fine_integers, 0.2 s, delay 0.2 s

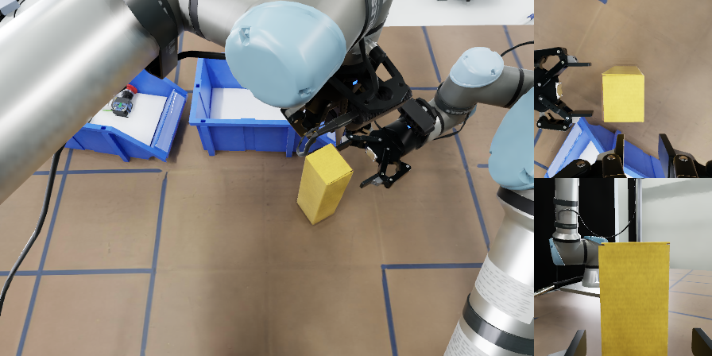R 482 -163 135, -50 86 2, 86 50 0, 88. L 460 -86 308, 1 -1 -100, -49 87 -1, 34. Camera 152 2 771, 44 -1 -90, -2 -100 0
48211,-16334,13535,-8050,-13982,-8150,8760,46017,-8592,30768,-7985,30341,-180,3380

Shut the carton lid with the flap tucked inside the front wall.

48293,-16624,14144,-8055,-14017,-8158,8760,45999,-8570,30752,-7980,30342,-186,3361
